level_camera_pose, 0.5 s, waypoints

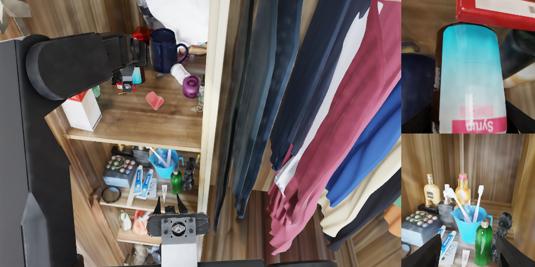R -69 759 410, -18 1 98, 98 -1 18, 50. L -193 501 742, -5 70 72, -100 0 -7, 61. Camera 977, 3 75 66, 100 -3 0
R483690353482501598598499518050 L452625435495570572400500493061

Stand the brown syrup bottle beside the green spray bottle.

R483690353483500598598500517051 L452613436495569572400500492022
